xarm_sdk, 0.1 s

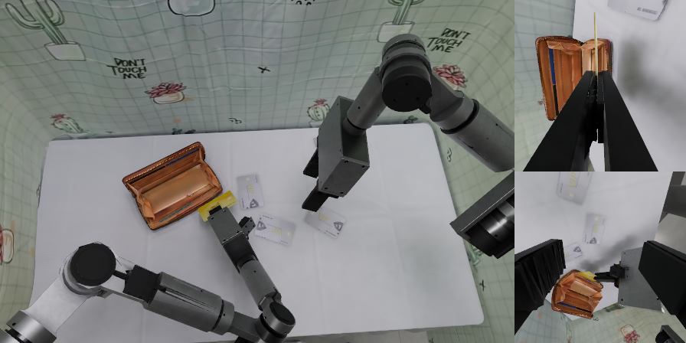R 419 -101 202, -24 29 -93, -94 16 29, 70. L 413 89 72, 74 37 -56, -48 -30 -83, 1. Camera 190 14 832, 39 -2 -92, -5 -100 0
right.set_servo_cartesian([418.5, -101.2, 201.6, 162.7, 13.4, -103.7])
right.set_gripper_position(822)
left.set_servo_cartesian([413.0, 89.5, 71.6, -124.3, -2.5, -61.6])
left.set_gripper_position(13)

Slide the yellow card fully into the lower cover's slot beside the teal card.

right.set_gripper_position(825)
left.set_servo_cartesian([407.1, 99.1, 73.4, -124.9, -0.4, -59.2])
left.set_gripper_position(0)
